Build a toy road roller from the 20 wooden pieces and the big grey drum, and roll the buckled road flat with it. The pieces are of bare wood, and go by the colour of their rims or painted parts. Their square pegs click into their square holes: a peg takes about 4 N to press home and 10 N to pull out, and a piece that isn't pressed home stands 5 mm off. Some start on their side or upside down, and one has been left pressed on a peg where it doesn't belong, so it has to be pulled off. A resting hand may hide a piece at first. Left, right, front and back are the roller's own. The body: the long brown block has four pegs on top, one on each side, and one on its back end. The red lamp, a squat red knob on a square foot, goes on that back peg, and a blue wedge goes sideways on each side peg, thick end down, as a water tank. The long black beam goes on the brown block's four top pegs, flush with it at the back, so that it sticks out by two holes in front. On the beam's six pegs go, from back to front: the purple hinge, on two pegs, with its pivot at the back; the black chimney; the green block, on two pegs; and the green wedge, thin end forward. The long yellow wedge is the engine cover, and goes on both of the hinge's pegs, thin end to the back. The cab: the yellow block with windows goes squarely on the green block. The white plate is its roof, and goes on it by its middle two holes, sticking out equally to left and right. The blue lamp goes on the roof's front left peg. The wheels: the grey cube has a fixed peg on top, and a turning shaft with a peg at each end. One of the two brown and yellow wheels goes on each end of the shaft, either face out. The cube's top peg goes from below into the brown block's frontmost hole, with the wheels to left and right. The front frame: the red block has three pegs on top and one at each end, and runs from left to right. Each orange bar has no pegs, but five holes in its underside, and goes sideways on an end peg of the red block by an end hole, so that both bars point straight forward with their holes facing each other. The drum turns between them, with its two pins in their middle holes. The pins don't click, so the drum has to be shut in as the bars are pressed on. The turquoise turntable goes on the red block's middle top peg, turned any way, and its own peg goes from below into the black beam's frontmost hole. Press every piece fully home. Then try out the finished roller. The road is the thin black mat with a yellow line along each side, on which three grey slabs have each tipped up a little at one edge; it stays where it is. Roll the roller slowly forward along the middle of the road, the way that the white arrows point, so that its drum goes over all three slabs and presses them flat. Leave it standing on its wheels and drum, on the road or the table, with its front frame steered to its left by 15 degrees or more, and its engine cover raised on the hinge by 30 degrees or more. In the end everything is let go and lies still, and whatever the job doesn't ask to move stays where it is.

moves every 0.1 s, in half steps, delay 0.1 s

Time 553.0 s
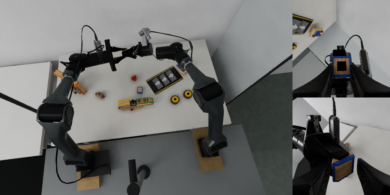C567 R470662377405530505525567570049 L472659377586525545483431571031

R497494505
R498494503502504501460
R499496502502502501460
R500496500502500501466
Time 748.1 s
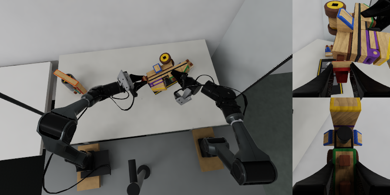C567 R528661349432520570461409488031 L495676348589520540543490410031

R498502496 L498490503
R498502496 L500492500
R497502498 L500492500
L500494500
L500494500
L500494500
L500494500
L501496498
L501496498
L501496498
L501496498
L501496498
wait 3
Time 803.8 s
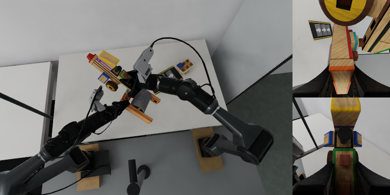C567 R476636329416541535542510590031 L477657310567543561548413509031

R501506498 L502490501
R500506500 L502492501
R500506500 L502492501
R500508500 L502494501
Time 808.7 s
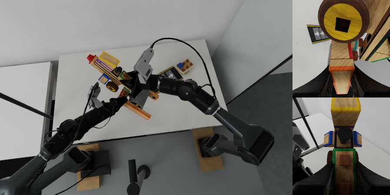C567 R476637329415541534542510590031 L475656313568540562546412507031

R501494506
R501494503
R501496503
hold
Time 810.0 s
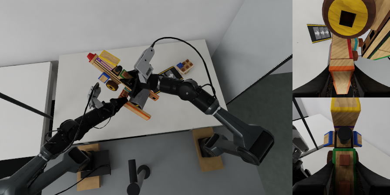C567 R476636329415540535542510590031 L475657313568540561546412507031

L506488502
L505486503
L505486503
L503486502
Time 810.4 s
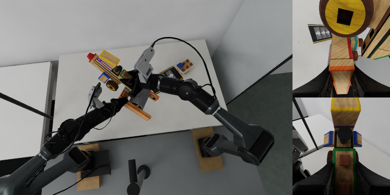C567 R476636329415540535542510590031 L476656313567542561548413507031

L503486502
L505486503
L505486503
L503488502
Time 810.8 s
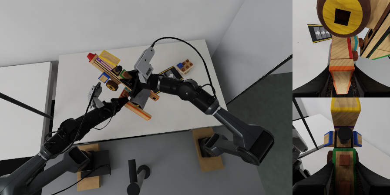C567 R476636329415540535542510590031 L476656313567542561548413507031

L504488501
L505488496
L508488491504502498490
L506488492
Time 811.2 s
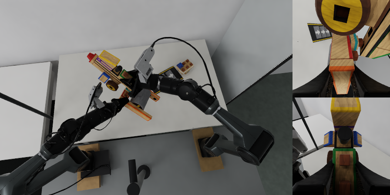C567 R476636329415540535542510590031 L477656312567543561548413508031

L506486492
L504484491
L505486489506502499490
L506486487506502499490
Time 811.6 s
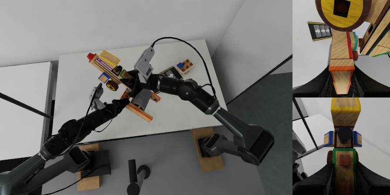C567 R476636329415540535542510590031 L477656311567543561548413509031

L504486491507502500490
L503488492507502500490
L502488494509504501490
L502488494507504500490
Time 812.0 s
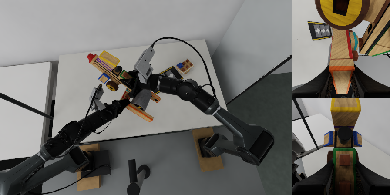C567 R476636329415540535542510590031 L478656311566543562547412510031

L502486494507504500490
L502488494509504501490
L503488495507504500490
L504488498506504499490
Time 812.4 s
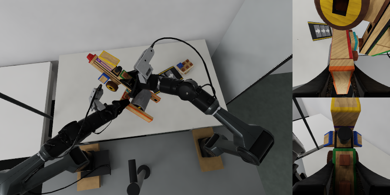C567 R476636329415540534542510590031 L477656310566543562548413509031

L504490498
R502498504 L504490498
R502498504 L504490498
R502498504 L504490498
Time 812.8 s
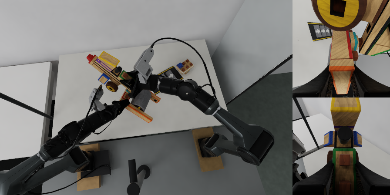C567 R476636328415540534541511590031 L477656310566543562549413508031

R502498504 L501490503509504501490
R502498504 L498492506515506503490
R502498504 L495494511520510506490
R502500504 L494496513524510507490
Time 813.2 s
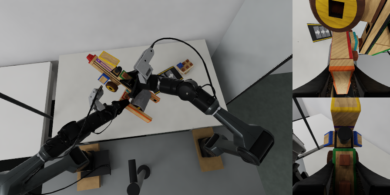C567 R476636328415540534541511590031 L477656310567542562551414503031

R501498506 L495496511520508506490
R502500504 L495498511518508505490
L493500510517510507490
L494500508514508504490
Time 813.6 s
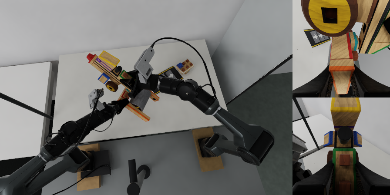C567 R476636329415540534542511590031 L476656312569537562554416490031

L497498505509506504490
R500504500
R500508500
R500508500 L502502497495502497490
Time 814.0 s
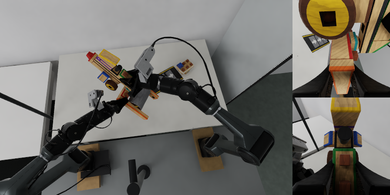C567 R476635329415539535542511590031 L475656313570534563556419482031

R500510500 L502502497493502496490
R500508500 L502502497492502497490
R500508500 L502500497494502498490
R500508500 L502500497
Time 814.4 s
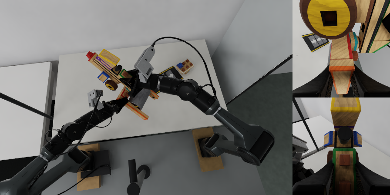C567 R476634329415539535542511590031 L475656313570534562555418482031

R500508500
R500508500
R500506500
R500506500
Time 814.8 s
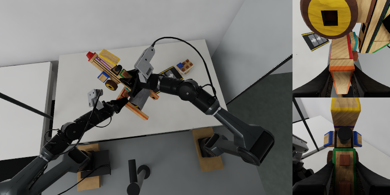C567 R476635329415539535542511590031 L475656313571535562555418484031

R500506500
R500506500
R500504500
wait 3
R496518499498500496490 L504484498504502498490
R494530498496498492490 L506474494507502497490
R492538497494498491490 L507466493508502496490
R492536497496498492490 L506466494508502496490
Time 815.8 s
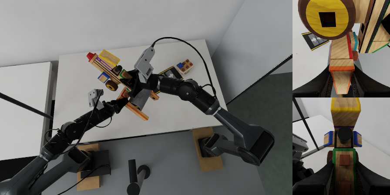C567 R476635329415540535542511590031 L476656313571535561555418484031

R491540499494496491490 L506462494509502494490
R491544499494496491490 L503458495512500493490
R489548498493496488490 L505452496514500493490
R488552499493496488490 L505448496515502491490
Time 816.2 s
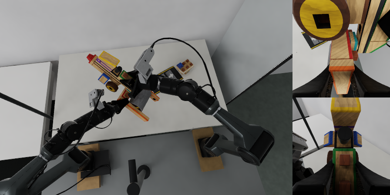C567 R476636328415541534542511590031 L476656312571537560555418485031

R488554499492496487490 L505440496518502490490
R487558498492496487490 L505434496521502490490
R487558498492496487490 L505434496519502489490
R488558499492496487490 L505436496519502489490
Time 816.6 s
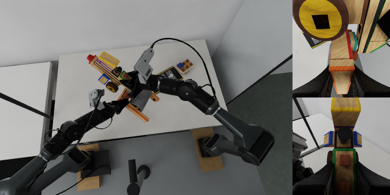C567 R476637328415541534542511590031 L476656312571537560556418485031

R488558499492496487490 L504436498521502490490
R487558498492496487490 L504436498521502490490
R487558498492496487490 L504436498521502490490
R488556499492496487490 L504436498521502490490
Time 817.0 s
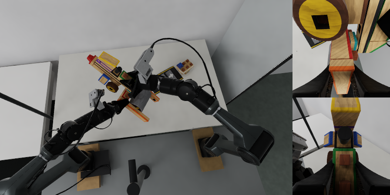C567 R476637328415541534542511590031 L476656312571537560555418486031

R487558498492496487490 L504436498521502490490
R487558498492496487490 L504436498521502490490
R487558498492496487490 L504436498523500491490
R487556498493496488490 L503438499522500493490
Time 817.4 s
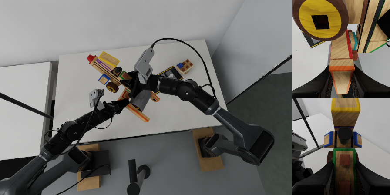C567 R476637328415541534542511590031 L477656312571537560555418486031

R488558499493496488490 L503438499523502491490
R488556499494496487490 L503436499523502491490
R488556499494496487490 L503436499523502491490
R487558498494496487490 L503438499523502491490
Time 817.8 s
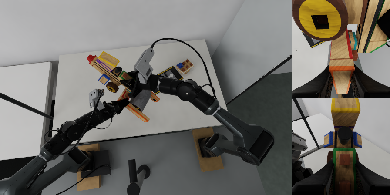C567 R476637328415541534542512590031 L477656312571537560555418486031

R487558498494496487490 L503438499523502491490
R484564495490494486490 L503430499524500489490
R483570489488492485490 L502424501527500489490
R481576485487492484490 L500418500528498487490
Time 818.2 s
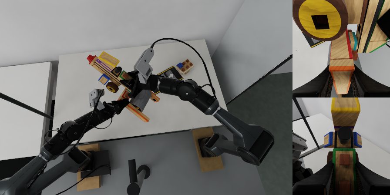C567 R476637328415541534542512590031 L477656312571537560555418486031

R479582481485490483490 L499412502529498485490
R481582482485490483490 L499414502528496480490
R481580482485490483490 L501414503529494474490
R481580482486490481490 L499414504529496481490
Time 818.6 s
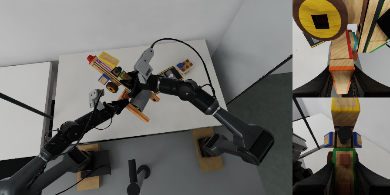C567 R476637328415541534542512590031 L477656311571537560554417487031

R481580482486490481490 L497412505528500490490
R481578482485490483490 L497412505531502497490
R481578482487490484490 L497412505535504502490
R482578483488490482490 L498412506533502493490
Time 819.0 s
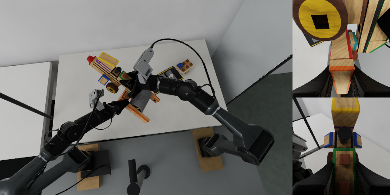C567 R476637328415541533541513590031 L476656311571537559554417487031

R482578483488490482490 L501412506529498485490
R484580485486490481490 L502410508525496480490
R484580485486490481490 L501408510519494479490
R486558486490492486490 L498426511520494484490
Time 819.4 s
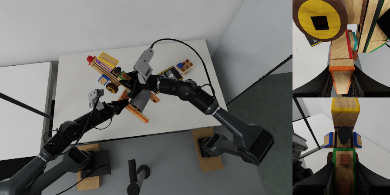C567 R475637328415541533541513590031 L476655311571538559554417487031

R490538486494494491490 L497444512519494489490
R490540486494494491490 L497444515519494489490
R492528487494494494490 L496456517518494490490
R494514487498496496490 L495466516516494494490
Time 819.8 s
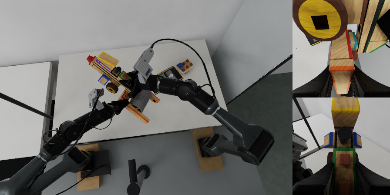C567 R475637328415541533541513590031 L476655311571538559554417488031

R496506488498496499490 L493474517515492495490
R496506488 L493474517515492495490
R496500488500496500490 L493478517512492496490
R497494486 L493484517511494498490
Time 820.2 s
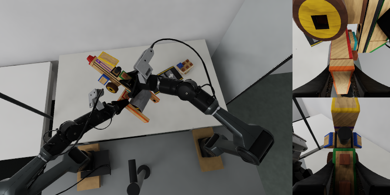C567 R476637328415541533542513590031 L476655311571538559554417488031

R499488487501496503490 L492488519511494498490
R499484487 L492492519510492499490
R500480486502498504490 L492498519510492499490
R502474487501498506490 L491502518507492500490
